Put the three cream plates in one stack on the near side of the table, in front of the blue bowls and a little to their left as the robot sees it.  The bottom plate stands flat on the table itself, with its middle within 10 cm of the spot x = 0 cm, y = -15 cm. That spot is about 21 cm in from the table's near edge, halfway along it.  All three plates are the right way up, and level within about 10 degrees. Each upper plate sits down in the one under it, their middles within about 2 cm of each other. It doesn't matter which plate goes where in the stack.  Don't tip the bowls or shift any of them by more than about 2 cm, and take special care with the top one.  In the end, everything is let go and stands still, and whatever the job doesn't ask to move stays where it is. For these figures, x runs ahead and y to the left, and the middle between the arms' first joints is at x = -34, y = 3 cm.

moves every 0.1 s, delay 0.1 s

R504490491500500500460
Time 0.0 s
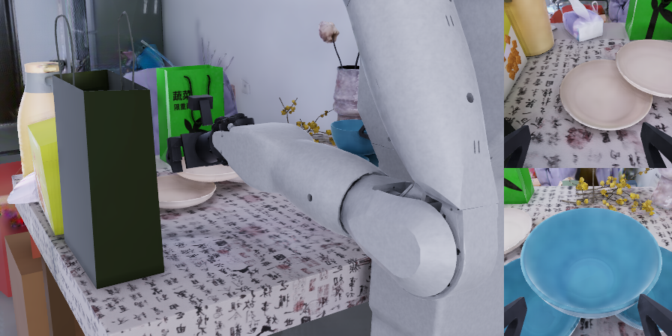C516 R574576596453538579586500551088e649562456 L466574532450536579585501553089e555562400

R510483482500501500460 L498501499
R503481478501497497460 L498501499
R495488479501493493473e528492500 L498501499
R485493484503489489489e533497517
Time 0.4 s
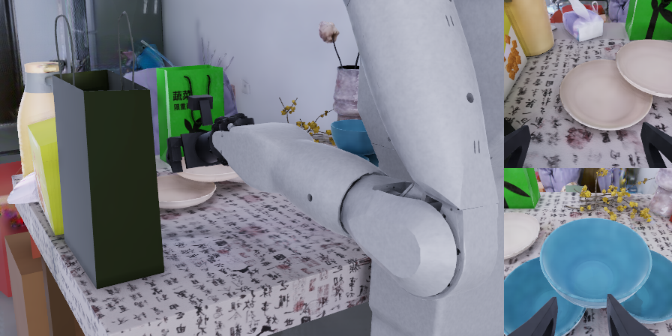C516 R574568590451538578584498554034e653560453 L466574532450536579585501553089e555562400

R482493490505487487500
R478494493506486488500
R476495494506486488500
R476499496506486487500
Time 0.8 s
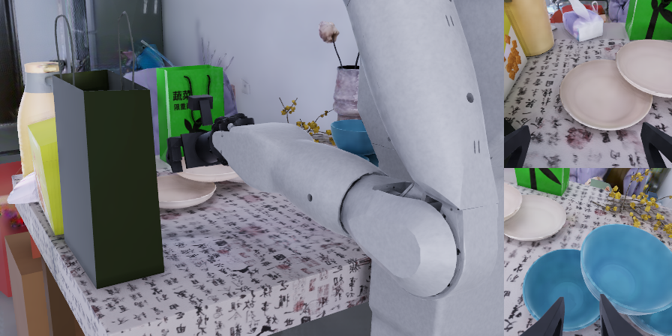C516 R566566584444543571571481568028e665559462 L466574532450536579585501553089e555562400

R475500498506486488500
R474501501506486488500
R475504503506487487500
R474506504506487487500
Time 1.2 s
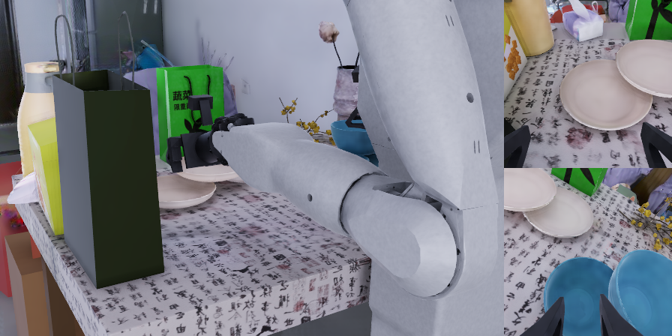C516 R555567580437548561551465579028e672561480 L466574532450536579585501553089e555562400

R473507506506486488500
R473508508506486488500e495502552
R474509510507487488500e491501550
R474508510507488488500
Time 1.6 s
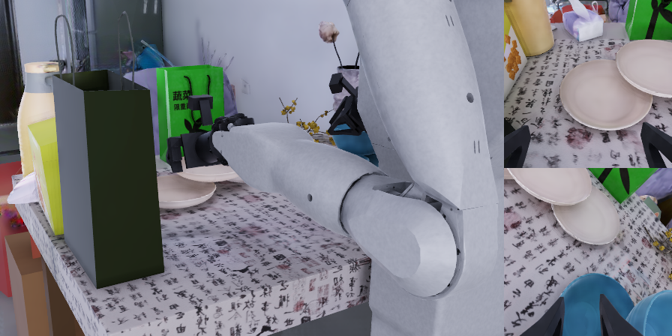C516 R543571579435556551525452584028e673561501 L466574532450536579585501553089e555562400

R472509506505486488500
R473508511507486488500
R472508513508486488500
R470508512508486487500e474497546
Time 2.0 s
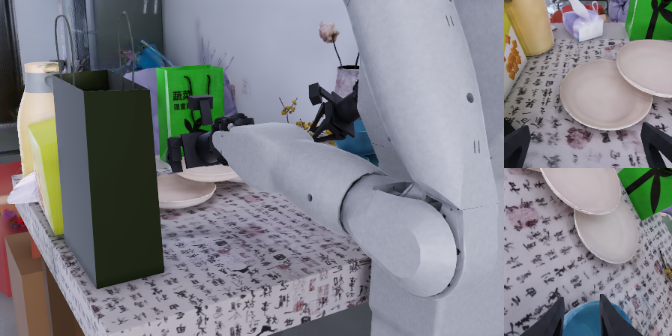C516 R533575579435563542502445584028e669560520 L466574532450536579585501553089e555562400

R468509510507485486500e469498543
R467508512507485487500e468496543
R465506509507485488500e466494542
R465506510507485488500e464493540
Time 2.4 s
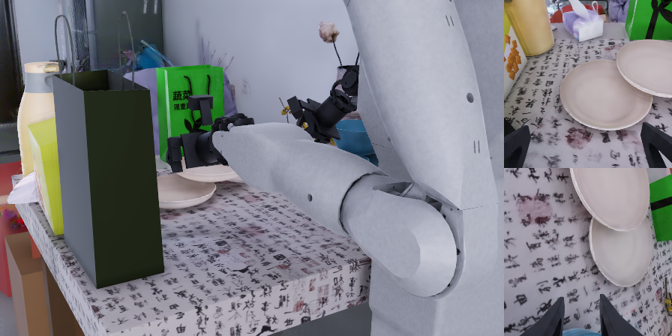C516 R523581580440572535474442577028e660558535 L466574532450536579585501553089e555562400

R465506510507485488500e462492537
R464506509507485488500e460492535
R464505509507485488500
R467504508506486490500
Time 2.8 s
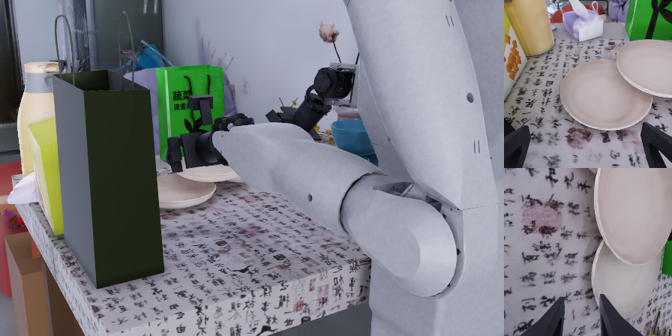C516 R512586580447580528449443565028e648555548 L466574532450536579585501553089e555562400

R472501509505489492500
R477500508504492494500
R486499506503495497500
R488501503502496497500
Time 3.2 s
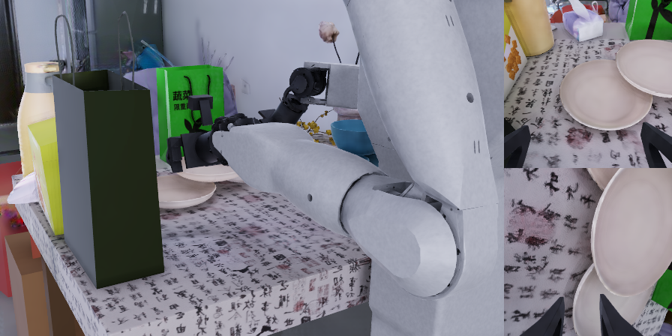C516 R503588582452584526434446553028e637552556 L466574532450536579585501553089e555562400

R490503502502496496500
R489504501501496496500
R488499503502496498500
R488498504502496499500
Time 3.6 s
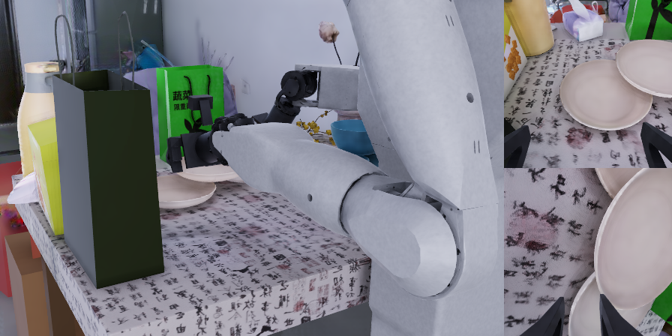C516 R501590582456586524428450548028e632551559 L466574532450536579585501553089e555562400

R490500503501496498500
R491503502501497497500
R493501501
R494499501
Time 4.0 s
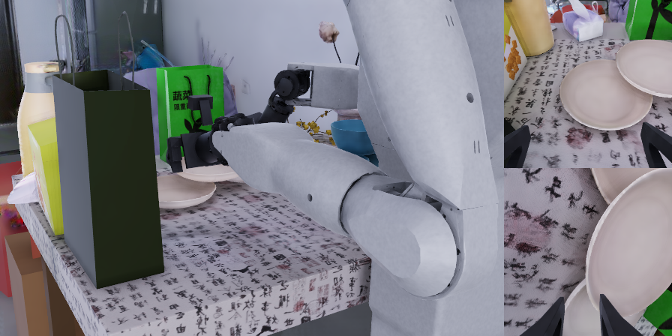C516 R498591582458587524424451544028e629550560 L466574532450536579585501553089e555562400

R497499502
R497499501
R497499501
R498499502
R498499501
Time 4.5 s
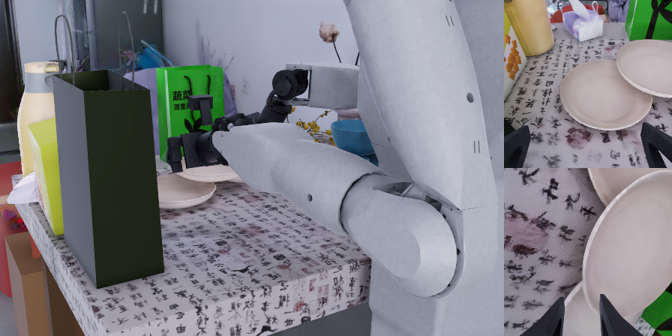C516 R497591582458587524424451543028e628550560 L466574532450536579585501553089e555562400

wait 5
R497510503
R494521506
R493524506
R494522503
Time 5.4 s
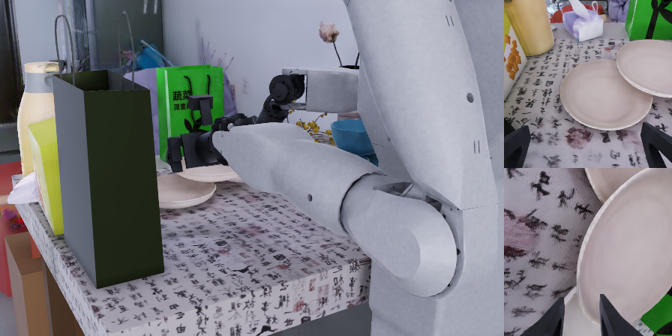C516 R495594585457587525424451543028e626550560 L466574532450536579585501553089e555562400

R495517499
R496513498
R498508498499499500472
R500504499500500500472
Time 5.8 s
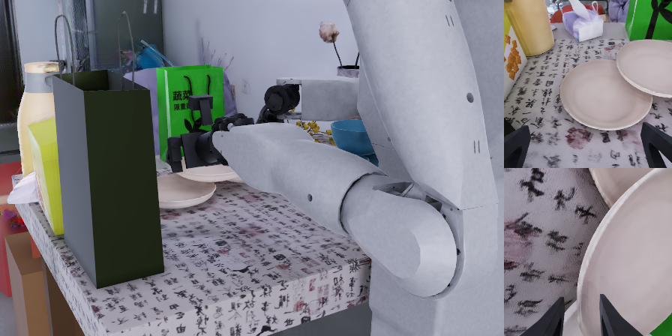C516 R493600586457587525424451543021e623551558 L466574532450536579585501553089e555562400

R501502498500500500486
R501502498
R501502499
R501502499
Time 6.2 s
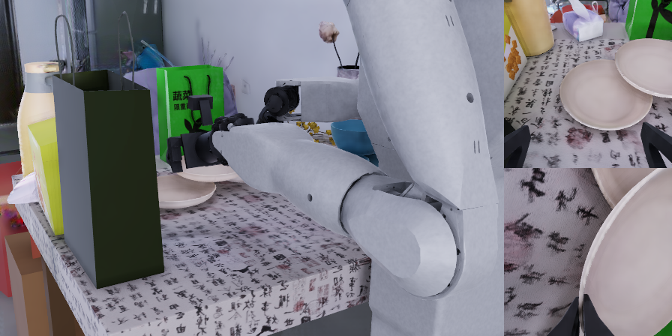C516 R493600586457587524424451542003e623551558 L466574532450536579585501553089e555562400

R501496499
R501490499
R502480498
R503473498
R502481501
R500490506
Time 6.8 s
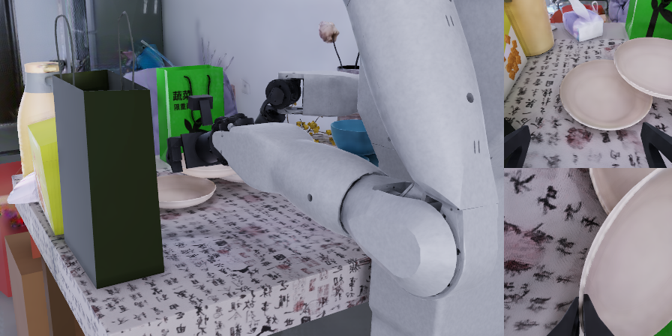C516 R494595582458588522423452542003e624551559 L466574532450536579585501553089e555562400

R499496505
R499497503
R499497503
R499497502
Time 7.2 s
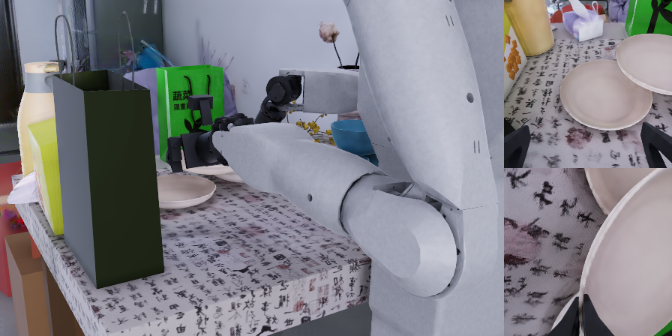C516 R494594583458588523423452542003e625550560 L466574532450536579585501553089e555562400

R499497502
R499498502
hold
hold
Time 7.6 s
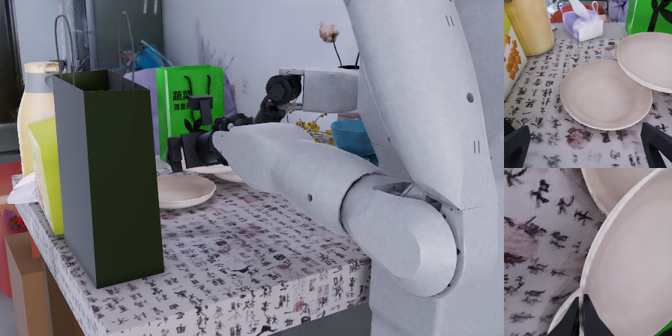C516 R493594584458588523423452542003e625550560 L466574532450536579585501553089e555562400

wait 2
R511500490
R523501481
R530503476
R534510474
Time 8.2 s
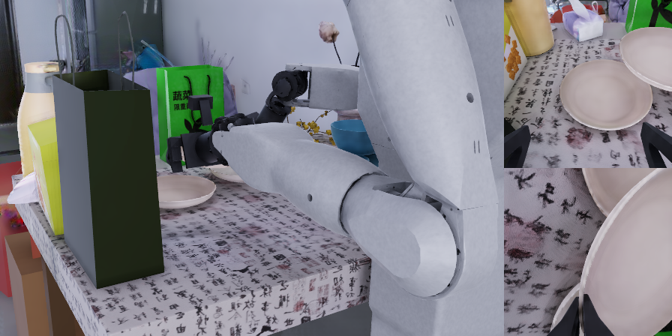C516 R497591581456586524425449542003e629550560 L466574532450536579585501553089e555562400

R533509473
R531506473
R530505473
R530506474
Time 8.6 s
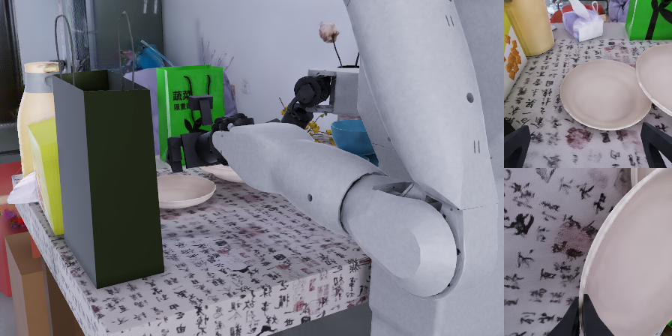C516 R509592571456587524424450542003e641551557 L466574532450536579585501553089e555562400

R530505474
R530506473
R530505473
R531505474e528502483
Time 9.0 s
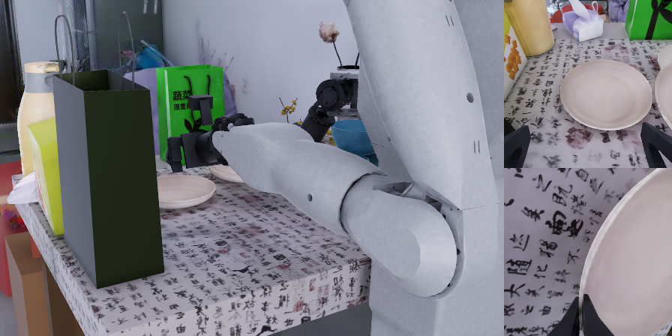C516 R520593561457587524424450542003e652551553 L466574532450536579585501553089e555562400

R531505475499500499497e529502481
R532507473
R533506474
R534505477
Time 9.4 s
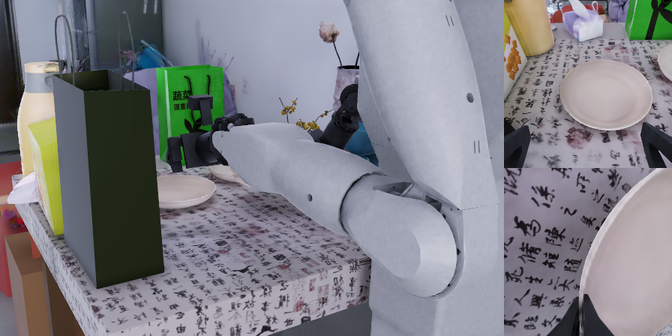C516 R532594551457587523424451543003e663550547 L466574532450536579585501553089e555562400

R534504479e532495481
R534505479e532495478
R536507476
R537507476498499498497
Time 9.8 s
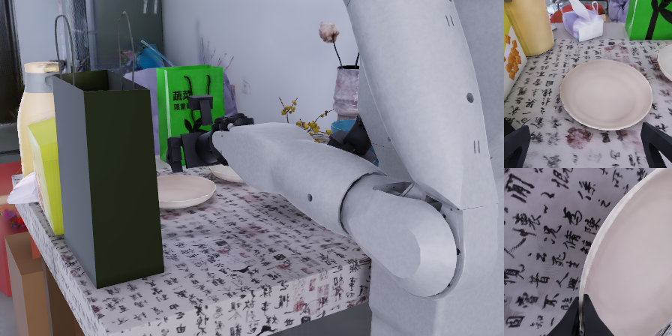C516 R543594545456587525425450543003e675547542 L466574532450536579585501553089e555562400

R538505482
R538504485e536483482
R539504487e536480481
R541505486
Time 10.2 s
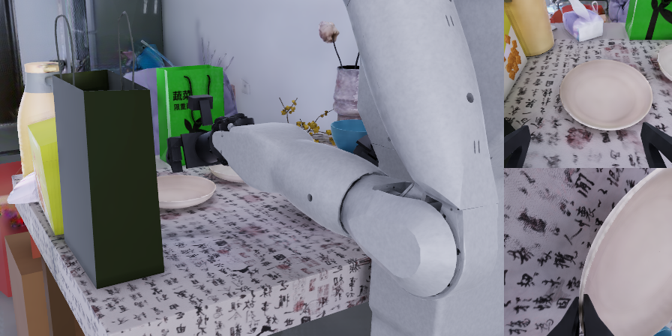C516 R556594540457587525425450543003e688540538 L466574532450536579585501553089e555562400

R543507483497499498497
R543507489498499498497
R541504497
R541503499e531463495
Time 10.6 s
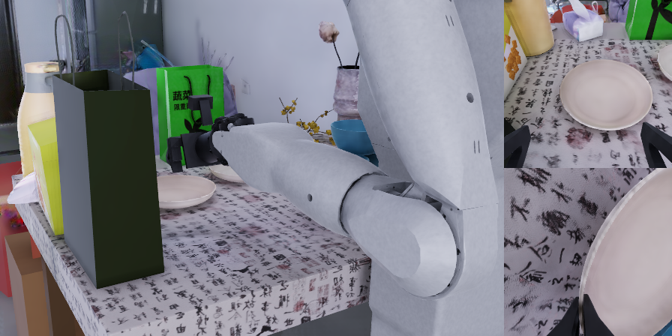C516 R571595536457587523425451544003e701529534 L466574532450536579585501553089e555562400

R542504501e528461497
R544506499
R545509496498499497497
R541510500499499496497
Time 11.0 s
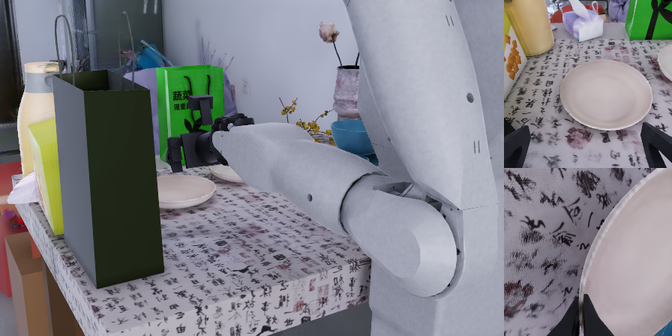C516 R585596538456587523425450544003e711514535 L466574532450536579585501553089e555562400

R526506501
R518510501
R513513500
R514514500
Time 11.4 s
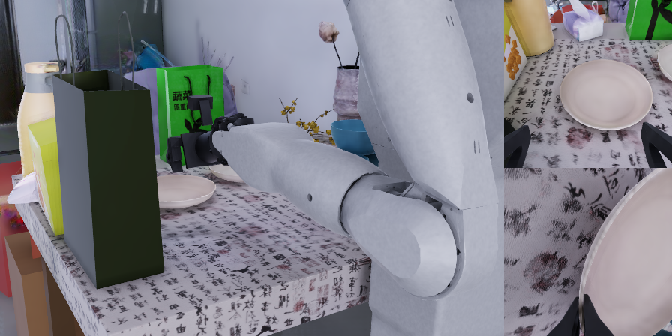C516 R594598540457587524424451543003e715503538 L466574532450536579585501553089e555562400

R512512497
R508510498
R503509497
R503510497
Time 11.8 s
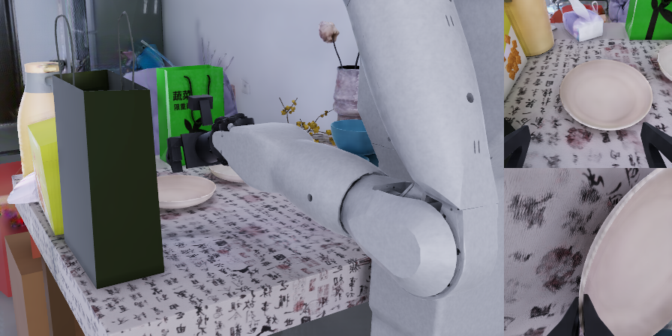C516 R598602540458588524424452543003e716502537 L466574532450536579585501553089e555562400

R503510497
R502510496
R502509495
R502507495
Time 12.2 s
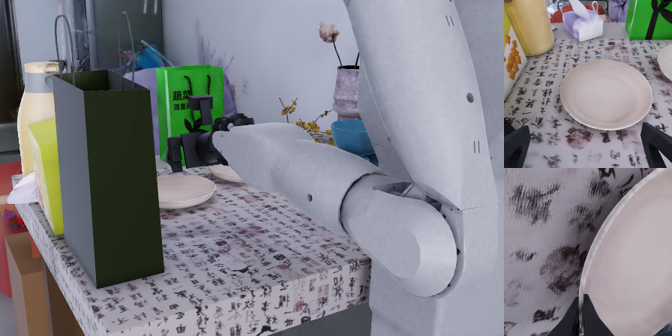C516 R599605541459588524423452543003e716503537 L466574532450536579585501553089e555562400

R502505495499500500517
R501503495499500500517
R501502496499500500513
R502503495
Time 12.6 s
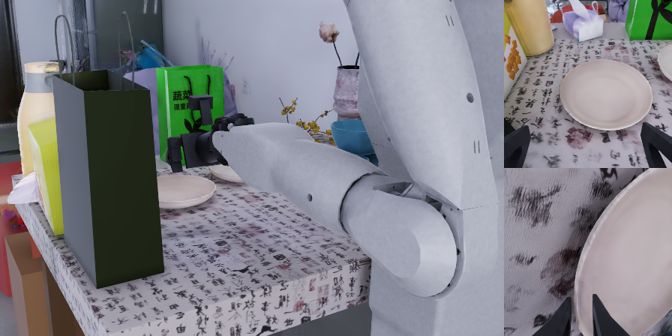C516 R599606541458587524424451543017e716504536 L466574532450536579585501553089e555562400

R503503496
R502502497
R501501497
R501501498
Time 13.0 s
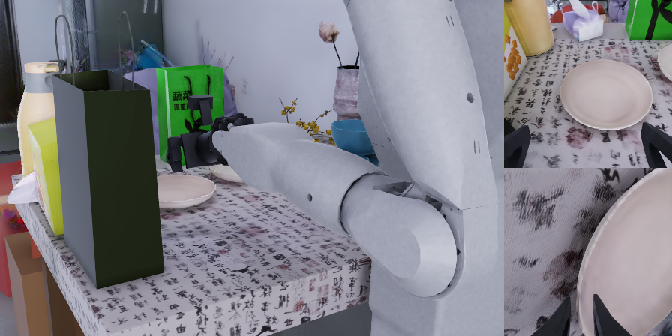C516 R599606541458588524424452543018e716504536 L466574532450536579585501553089e555562400

hold
hold
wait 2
R505487497
R510474495
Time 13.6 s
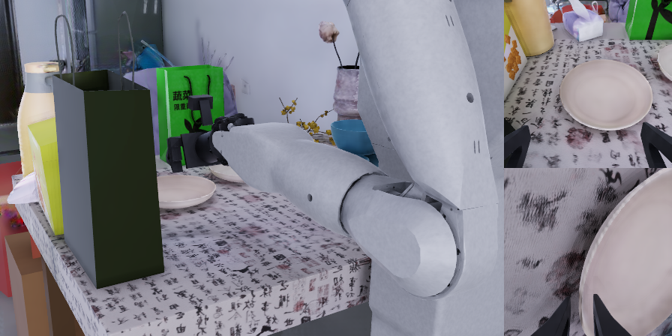C516 R599606540458588523424452543018e716503537 L466574532450536579585501553089e555562400

R510465495500500499509
R508464502501502499509
R490474507501503500506
R476483510501503500500
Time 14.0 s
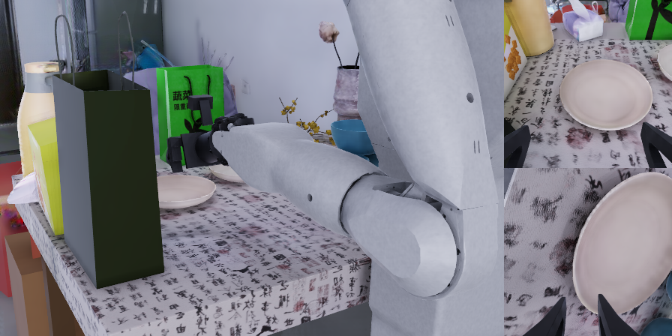C516 R601593537459588523424453545025e717494541 L466574532450536579585501553089e555562400

R464493512501504501500
R459496516501504502500
R459498517501504502500
R461499519502504502500e479552485
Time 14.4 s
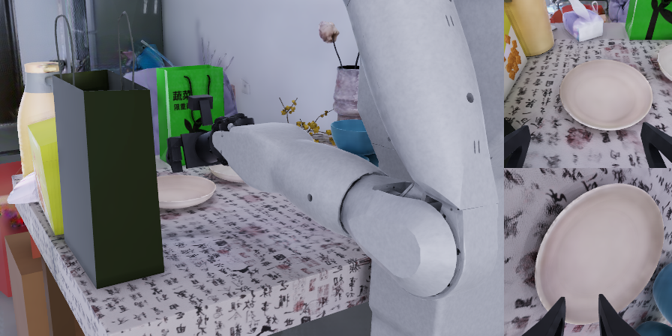C516 R590591540461589524425454548026e713508537 L466574532450536579585501553089e555562400

R461499518502504502500e477550485
R461500515500504502500
R461501514500503502500
R461498520502503502500
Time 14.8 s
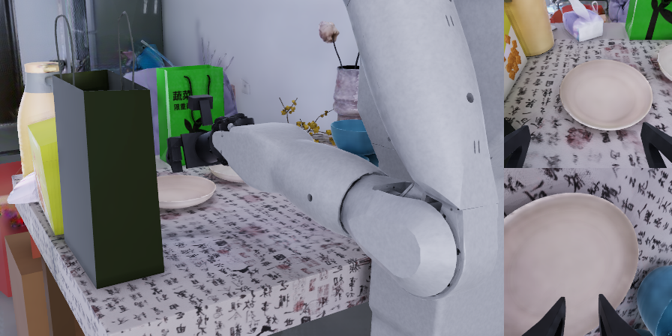C516 R576593546462589526428454552026e704526533 L466574532450536579585501553089e555562400

R463498520501504501500e467539494
R463499519501504501500e465538492
R462499519501504502500
R464501517500503502500
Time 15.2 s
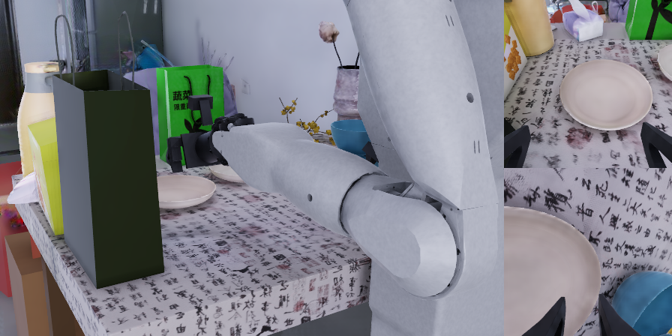C516 R563593553463588530431453554026e692541532 L466574532450536579585501553089e555562400

R464498522501503502500
R466499522501503501500e463526498
R466499522501503501500e462525496
R465499521500503501500
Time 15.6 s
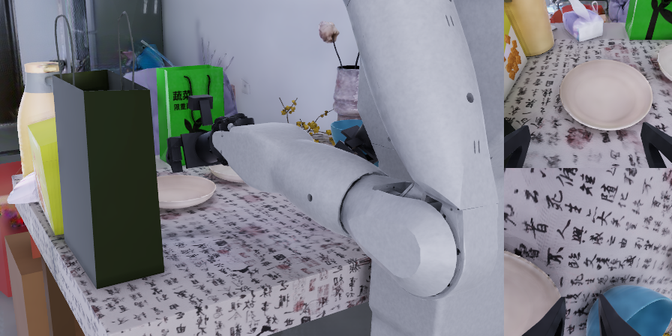C516 R551594561464588532433452557026e678550532 L466574532450536579585501553089e555562400

R468501519499503500500
R467497526501503501500
R469498527501503501500e463515501
R470499527501504501500e463515499
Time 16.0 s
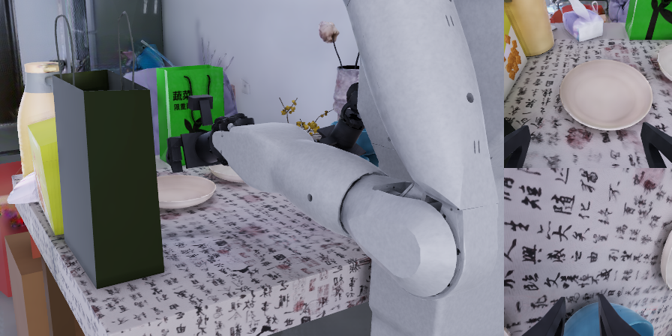C516 R539595568465588532435452560026e664557533 L466574532450536579585501553089e555562400

R469499525501504501500
R471501522500503500500
R472498529501503501500
R473498531501503501500
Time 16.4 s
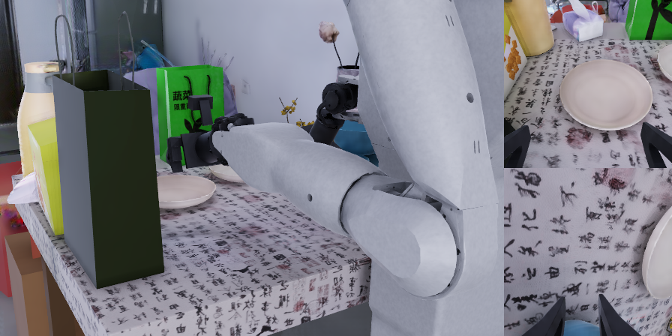C516 R528596577467588534438452562026e651561534 L466574532450536579585501553089e555562400

R484497520e478504501
R486497518500502501500e480504500
R485499517
R485502516499502500500
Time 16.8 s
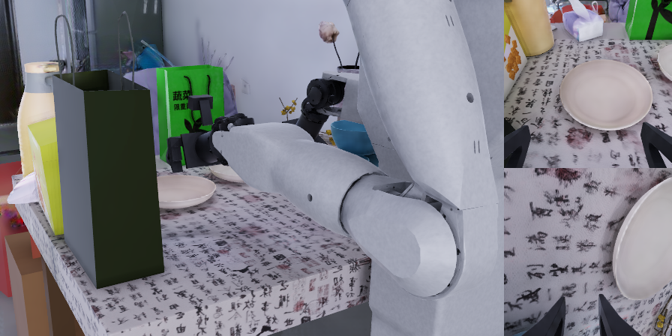C516 R521596586467587536441451564026e642563536 L466574532450536579585501553089e555562400

R490498512
R491496511
R492498510
R493499511501501500500
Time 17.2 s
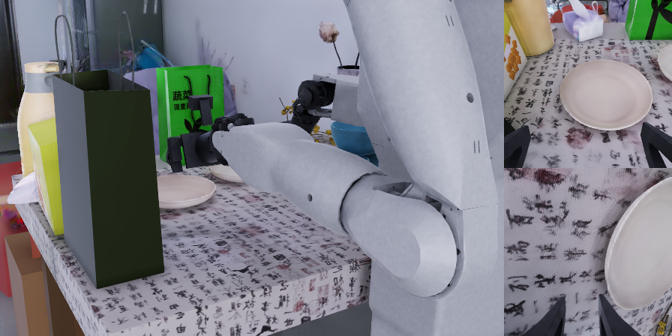C516 R517597590468588536441452565026e637563537 L466574532450536579585501553089e555562400

R494498510
R494498509
R494498508500502500500
R494498509
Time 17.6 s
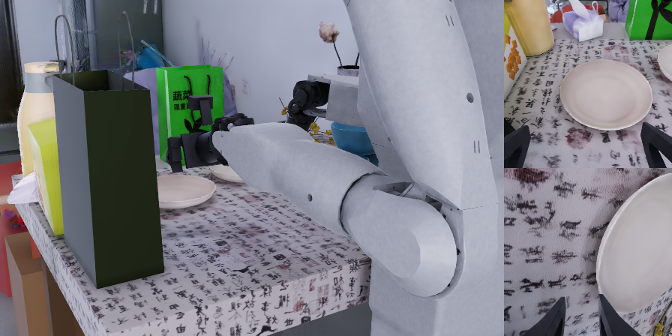C516 R515597592468588536442452565026e634563538 L466574532450536579585501553089e555562400

R493498508
R497497507
R499498504
R500498504e499501497
